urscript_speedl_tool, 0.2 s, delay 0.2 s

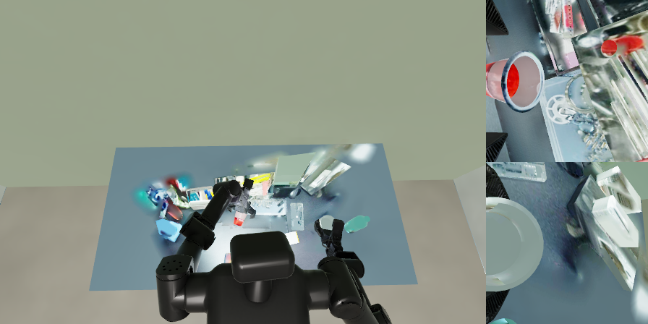R 447 1441 262, 14 73 67, 98 0 -20, 85. L -9 1455 308, -3 99 -12, 95 -1 -31, 103. Camera 1516, 0 92 39, 100 0 0

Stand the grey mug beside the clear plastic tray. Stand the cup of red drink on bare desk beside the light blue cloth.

speedl(in_tool([0.000, 0.000, 0.000, 0.00, 0.00, 0.00]), a=5) # right
rq_move(147) # right
speedl(in_tool([-0.002, 0.003, 0.067, 0.01, -0.01, 0.02]), a=5) # left
rq_move(10) # left
